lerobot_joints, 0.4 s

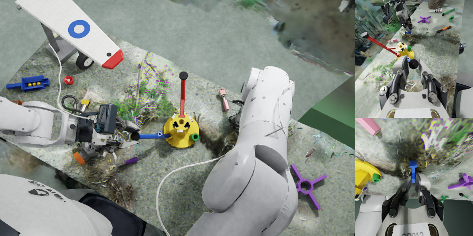R joints -165 83 102 -53 70 0 63, 504 -245 54, -14 -2 -99, 16 -99 0, 7. L joints 46 -35 -4 -123 45 8 -4, 339 -4 150, 44 -84 -33, -90 -43 -10, 25. Camera 176 -213 956, 30 17 -94, 48 -88 0
{"right_j1.pos": -165.1, "right_j2.pos": 82.7, "right_j3.pos": 101.7, "right_j4.pos": -53.2, "right_j5.pos": 69.8, "right_j6.pos": 0.4, "right_j7.pos": 63.4, "right_grip.pos": 6, "left_j1.pos": 46.5, "left_j2.pos": -34.9, "left_j3.pos": -3.7, "left_j4.pos": -123.0, "left_j5.pos": 45.3, "left_j6.pos": 8.2, "left_j7.pos": -3.9, "left_grip.pos": 20}

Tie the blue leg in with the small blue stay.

{"right_j1.pos": -163.4, "right_j2.pos": 83.8, "right_j3.pos": 99.6, "right_j4.pos": -54.2, "right_j5.pos": 72.2, "right_j6.pos": -0.4, "right_j7.pos": 63.6, "right_grip.pos": 0, "left_j1.pos": 46.5, "left_j2.pos": -34.9, "left_j3.pos": -3.7, "left_j4.pos": -123.0, "left_j5.pos": 45.3, "left_j6.pos": 8.2, "left_j7.pos": -3.9, "left_grip.pos": 0}
